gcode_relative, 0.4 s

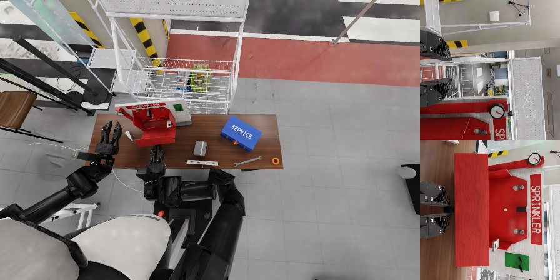R 388 34 145, 95 14 -29, 14 -99 0, 10. L 491 258 205, 100 -7 3, -6 -100 -6, 29. Camera 240 -253 854, 26 0 -97, 2 -100 0

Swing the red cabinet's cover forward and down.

T1 G91 G1 X0.7 Y1.0 Z-25.4 A1.2 B-6.9 C0.2 S4.4
T2 G91 G1 X0.0 Y0.0 Z0.0 A0.0 B0.0 C0.0 S28.7
